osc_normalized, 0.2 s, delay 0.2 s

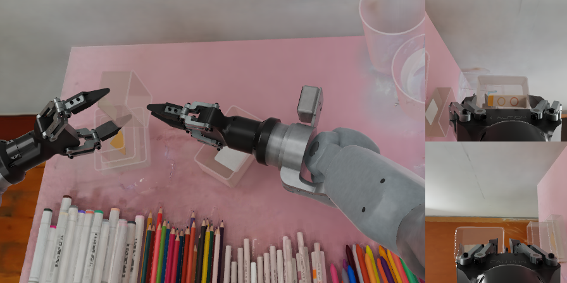R 501 92 139, 27 96 0, 1 0 -100, 21. L 491 135 182, 50 -86 0, -1 0 100, 87. Camera 145 -205 871, 37 25 -89, 10 -97 -23

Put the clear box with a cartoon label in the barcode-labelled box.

[0.008, 0.029, 0.000, 0.000, 0.000, 0.000, 0.64, 0.000, 0.000, 0.000, 0.000, 0.000, 0.000, -0.57]
